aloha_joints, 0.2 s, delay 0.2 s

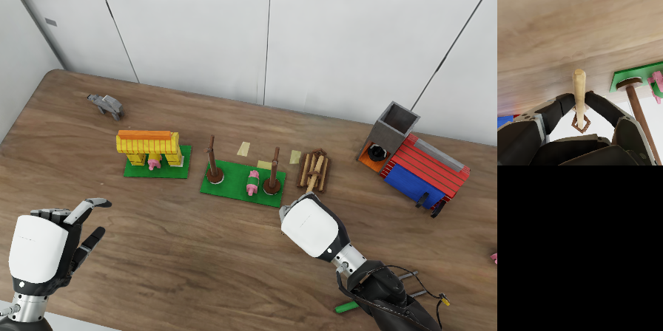R joints -26 -36 52 2 -94 0 -12, 473 -91 29, 74 0 -67, 15 97 17, 8, tips -6 141 175, -4 169 169, -12 129 110, -34 125 105, -51 127 109. L joints 24 21 4 -42 63 4 1, 329 257 158, 66 -37 -66, 65 -17 74, 44, tips 55 123 171, 51 189 164, 41 132 105, 62 129 97, 78 128 96. Camera 169 -42 764, 46 10 -88, 22 -98 0
[0.418, 0.368, 0.068, -0.732, 1.108, 0.067, 0.010, 0.44, 0.055, 0.123, 0.171, 0.051, 0.189, 0.164, 0.041, 0.132, 0.105, 0.062, 0.129, 0.097, 0.078, 0.128, 0.096, -0.456, -0.621, 0.901, 0.036, -1.635, 0.002, -0.205, 0.08, -0.006, 0.141, 0.175, -0.004, 0.169, 0.169, -0.012, 0.129, 0.110, -0.034, 0.125, 0.105, -0.051, 0.127, 0.109]

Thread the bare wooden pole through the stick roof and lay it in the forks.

[0.418, 0.368, 0.068, -0.732, 1.108, 0.067, 0.010, 0.50, 0.055, 0.124, 0.171, 0.051, 0.188, 0.164, 0.041, 0.132, 0.105, 0.062, 0.129, 0.097, 0.078, 0.128, 0.096, -0.463, -0.641, 0.885, 0.068, -1.565, -0.035, -0.296, 0.00, -0.006, 0.141, 0.175, -0.004, 0.170, 0.169, -0.012, 0.129, 0.110, -0.034, 0.125, 0.105, -0.051, 0.127, 0.109]
